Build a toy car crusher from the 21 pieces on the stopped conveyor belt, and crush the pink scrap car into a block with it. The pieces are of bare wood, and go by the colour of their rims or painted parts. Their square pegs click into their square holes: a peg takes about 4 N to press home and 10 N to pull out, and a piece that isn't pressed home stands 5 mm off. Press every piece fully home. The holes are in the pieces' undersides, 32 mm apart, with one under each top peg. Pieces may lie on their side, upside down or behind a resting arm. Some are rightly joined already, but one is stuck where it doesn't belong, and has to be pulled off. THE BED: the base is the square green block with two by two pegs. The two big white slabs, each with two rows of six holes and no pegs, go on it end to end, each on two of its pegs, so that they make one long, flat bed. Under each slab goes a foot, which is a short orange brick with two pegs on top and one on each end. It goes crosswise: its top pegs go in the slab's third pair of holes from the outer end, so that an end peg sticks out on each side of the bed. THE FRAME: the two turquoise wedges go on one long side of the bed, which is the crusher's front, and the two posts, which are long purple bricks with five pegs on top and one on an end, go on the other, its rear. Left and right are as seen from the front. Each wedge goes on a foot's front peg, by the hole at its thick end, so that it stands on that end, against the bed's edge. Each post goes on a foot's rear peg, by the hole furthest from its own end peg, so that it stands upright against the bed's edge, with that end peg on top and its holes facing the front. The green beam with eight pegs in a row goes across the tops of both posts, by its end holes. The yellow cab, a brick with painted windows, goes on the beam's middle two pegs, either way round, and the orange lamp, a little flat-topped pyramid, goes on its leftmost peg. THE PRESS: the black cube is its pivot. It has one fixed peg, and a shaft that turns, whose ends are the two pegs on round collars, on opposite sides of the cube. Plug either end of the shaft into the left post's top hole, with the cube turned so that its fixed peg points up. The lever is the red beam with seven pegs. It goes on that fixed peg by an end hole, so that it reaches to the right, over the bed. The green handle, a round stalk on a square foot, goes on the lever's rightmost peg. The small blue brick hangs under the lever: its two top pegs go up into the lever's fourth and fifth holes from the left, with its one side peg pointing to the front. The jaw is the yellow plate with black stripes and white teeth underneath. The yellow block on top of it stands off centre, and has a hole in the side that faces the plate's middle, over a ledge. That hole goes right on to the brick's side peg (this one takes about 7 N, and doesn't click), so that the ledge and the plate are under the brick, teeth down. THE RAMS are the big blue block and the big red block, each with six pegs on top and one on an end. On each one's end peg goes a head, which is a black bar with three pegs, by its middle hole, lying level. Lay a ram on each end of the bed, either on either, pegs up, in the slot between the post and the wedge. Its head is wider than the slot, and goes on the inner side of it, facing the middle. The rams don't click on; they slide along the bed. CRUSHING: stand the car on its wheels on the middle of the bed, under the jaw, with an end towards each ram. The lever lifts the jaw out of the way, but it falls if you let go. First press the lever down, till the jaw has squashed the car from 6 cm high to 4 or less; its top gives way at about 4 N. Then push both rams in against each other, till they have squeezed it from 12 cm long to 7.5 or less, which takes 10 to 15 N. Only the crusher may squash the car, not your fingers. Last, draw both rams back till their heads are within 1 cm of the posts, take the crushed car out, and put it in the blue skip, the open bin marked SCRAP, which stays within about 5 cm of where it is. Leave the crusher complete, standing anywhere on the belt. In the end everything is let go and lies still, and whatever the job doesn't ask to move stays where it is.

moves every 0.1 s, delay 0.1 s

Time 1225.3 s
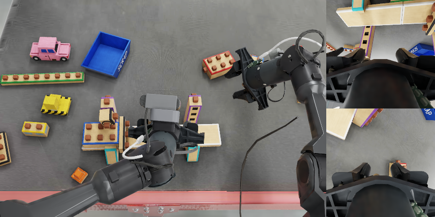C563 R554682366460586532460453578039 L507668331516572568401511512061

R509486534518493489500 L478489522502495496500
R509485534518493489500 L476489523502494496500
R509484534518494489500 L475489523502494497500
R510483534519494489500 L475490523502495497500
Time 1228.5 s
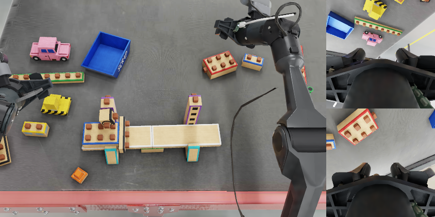C563 R551671404469573561408460500039 L420656344478573565407506463061

R507464526521499490500 L481516509499501500500
R507462527522498489500 L479520507498502500500
R506461530523497487500 L473524504497501500500
R507461526521499489500 L482519507
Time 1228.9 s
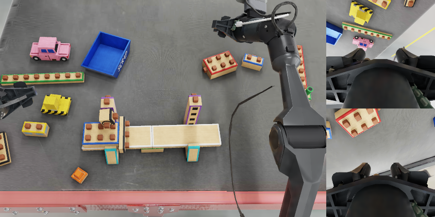C563 R551671409470570565406468490039 L408662339475577559408501461061

R507461525521499489500 L483521506498502499500
R506460526522499489500 L482525505497502498500
R506459528524498487500 L478530502496502498500
R506459525522499490500 L484524506498501498500
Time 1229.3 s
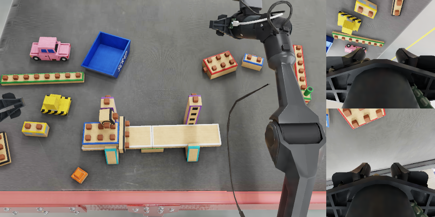C563 R550671413471568567404477482039 L401669334475581553408497461061

R506460524522499489500 L486527505498501497500
R506460525522498489500 L486532503497501496500
R505460527523497487500 L483538500495501496500
R506459524522499490500 L489530505497501496500
